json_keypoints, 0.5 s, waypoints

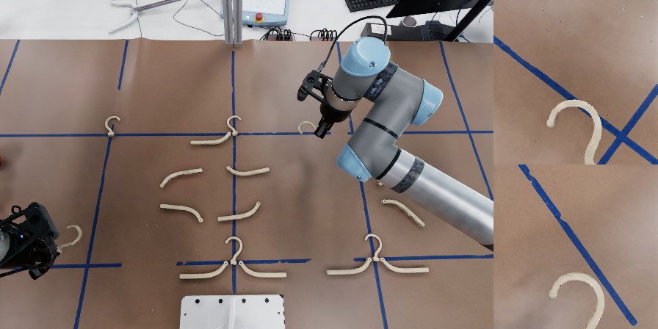R 551 -268 102, 0 0 -100, 81 -58 0, 17. L 239 437 95, 0 0 -100, -81 -59 0, 17. Camera 190 -22 798, 36 -3 -93, -3 -100 2
{"right": {"points": [551.5, -267.9, 222.1, 536.0, -257.3, 102.1, 566.2, -279.1, 102.1]}, "left": {"points": [239.0, 436.8, 214.9, 224.4, 426.2, 94.8, 254.1, 448.0, 94.9]}}

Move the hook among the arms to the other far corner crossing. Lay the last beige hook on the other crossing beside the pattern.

{"right": {"points": [564.3, -307.5, 205.4, 557.5, -299.9, 85.4, 570.1, -315.4, 85.3]}, "left": {"points": [226.6, 423.8, 196.3, 219.9, 417.1, 76.3, 233.9, 431.3, 76.4]}}
